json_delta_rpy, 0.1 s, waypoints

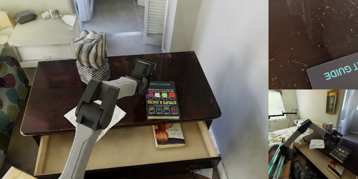R 606 -21 31, 76 6 -65, 6 -100 -2, 8. Camera -102 -276 860, 62 26 -74, 39 -92 0

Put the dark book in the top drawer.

{"arm": {"position": {"x": 5.0, "y": -22.7, "z": -7.6}, "rotation": {"roll": -1.1, "pitch": 0.2, "yaw": -2.4}}}
